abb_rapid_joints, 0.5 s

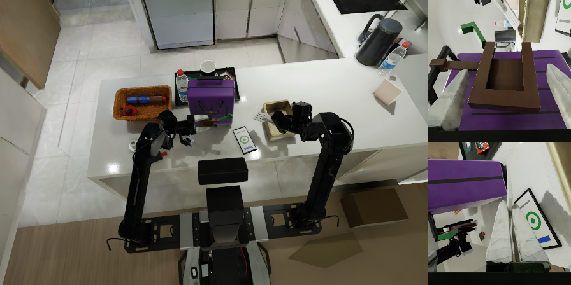R joints -3 115 -43 -33 34 50, 437 -253 135, 65 53 -55, -28 -51 -82, 4. L joints -19 150 -73 -77 -68 93, 441 26 140, 7 -100 0, -1 0 -100, 85. Camera -141 27 1065, 46 -3 -89, -10 -100 -2
T_ROB_R: MoveAbsJ [-2.8,115.1,-42.9,-33.1,33.9,50.3], vmax, fine, tool0;
T_ROB_R: g_MoveTo 3.5;
T_ROB_L: MoveAbsJ [-18.7,150.5,-73.0,-76.8,-67.9,93.4], vmax, fine, tool0;
T_ROB_L: g_MoveTo 84.6;

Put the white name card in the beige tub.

T_ROB_R: MoveAbsJ [-3.5,115.2,-56.7,-12.5,11.3,78.6], vmax, fine, tool0;
T_ROB_R: g_MoveTo 0.0;
T_ROB_L: MoveAbsJ [-9.2,145.0,-59.7,-77.0,-73.4,94.5], vmax, fine, tool0;
T_ROB_L: g_MoveTo 86.3;
